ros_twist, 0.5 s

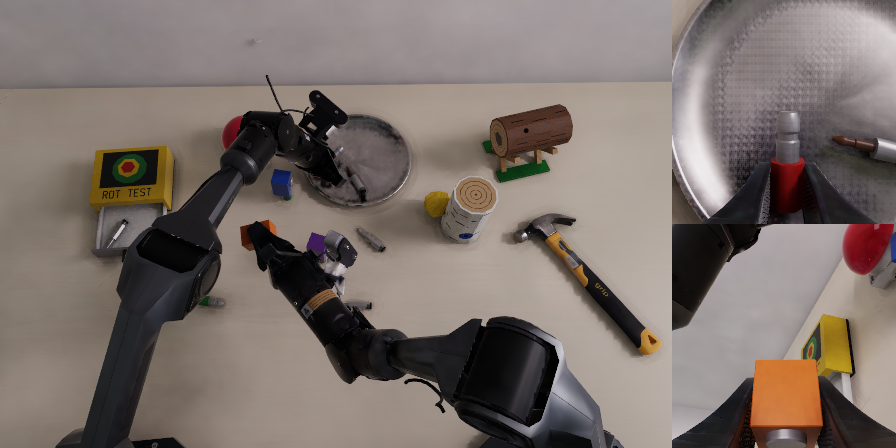R 325 108 155, 80 60 -9, 8 -25 -96, 28. L 533 15 28, 32 -37 -87, -77 -64 -1, 16. Camera 1 1 876, 43 0 -90, -2 -100 0

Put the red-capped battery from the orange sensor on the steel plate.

right_twist: {linear: {x: 0.000, y: 0.000, z: 0.000}, angular: {x: 0.00, y: 0.00, z: 0.00}}
right_gripper: {position: 0.017}
left_twist: {linear: {x: 0.001, y: 0.002, z: 0.003}, angular: {x: 0.00, y: 0.00, z: 0.00}}
left_gripper: {position: 0.038}
